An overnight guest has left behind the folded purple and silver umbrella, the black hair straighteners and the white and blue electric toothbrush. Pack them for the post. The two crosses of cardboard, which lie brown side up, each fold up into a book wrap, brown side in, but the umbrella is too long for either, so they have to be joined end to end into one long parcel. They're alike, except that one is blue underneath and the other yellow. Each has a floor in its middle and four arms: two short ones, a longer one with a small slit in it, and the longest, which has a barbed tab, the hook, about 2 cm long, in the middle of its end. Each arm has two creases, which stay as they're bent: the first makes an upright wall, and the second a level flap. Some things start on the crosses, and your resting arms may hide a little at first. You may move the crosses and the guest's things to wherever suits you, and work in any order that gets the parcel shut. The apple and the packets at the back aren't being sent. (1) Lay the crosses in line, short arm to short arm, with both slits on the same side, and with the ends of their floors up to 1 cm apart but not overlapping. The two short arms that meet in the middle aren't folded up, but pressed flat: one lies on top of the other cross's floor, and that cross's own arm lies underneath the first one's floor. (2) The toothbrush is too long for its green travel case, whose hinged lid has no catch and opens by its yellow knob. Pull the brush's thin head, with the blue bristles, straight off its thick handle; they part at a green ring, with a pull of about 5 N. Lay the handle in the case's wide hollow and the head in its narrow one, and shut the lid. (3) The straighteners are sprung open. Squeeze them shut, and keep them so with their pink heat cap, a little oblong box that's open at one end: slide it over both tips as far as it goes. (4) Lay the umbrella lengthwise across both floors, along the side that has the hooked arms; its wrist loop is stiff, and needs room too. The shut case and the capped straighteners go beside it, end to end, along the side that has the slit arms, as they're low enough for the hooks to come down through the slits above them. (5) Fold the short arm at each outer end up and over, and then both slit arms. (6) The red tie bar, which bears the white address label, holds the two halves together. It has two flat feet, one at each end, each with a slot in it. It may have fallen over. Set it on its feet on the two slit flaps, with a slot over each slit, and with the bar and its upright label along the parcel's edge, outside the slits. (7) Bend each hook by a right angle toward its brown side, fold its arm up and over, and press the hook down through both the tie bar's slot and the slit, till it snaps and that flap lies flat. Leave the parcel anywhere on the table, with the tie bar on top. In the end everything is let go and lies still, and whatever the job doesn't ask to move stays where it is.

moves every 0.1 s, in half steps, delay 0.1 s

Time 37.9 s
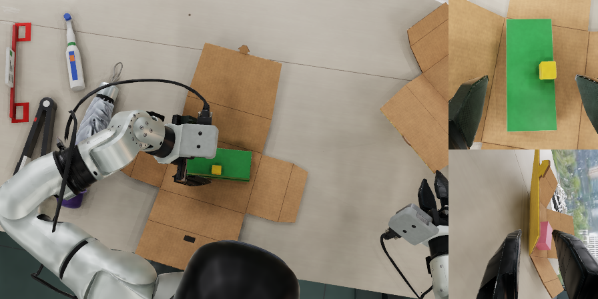C578 R585710286504536593538413532028e574683200 L495718294565576494490500401076e432678270

R508500497
R503500497
hold
hold
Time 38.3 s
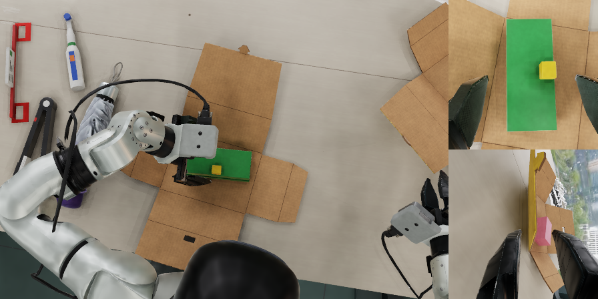C578 R587710286506536593540414531028e574684200 L495718294565576494490500401076e432678270

R503500497
hold
hold
hold
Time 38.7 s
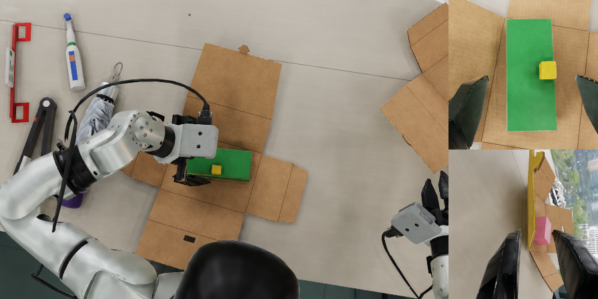C578 R587710286506536593540414530028e574684199 L495718294565576494490500401076e432678270

hold
hold
L506518500
L511532501500498500500
L513540500
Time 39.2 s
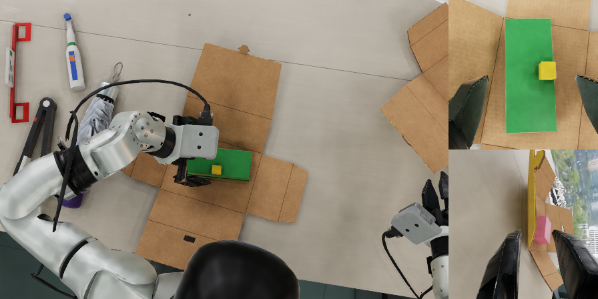C578 R587710286507536593540414530028e574684199 L496719294565576493489500401076e433679270

L509536501
L506526500
L506522500
L504520501
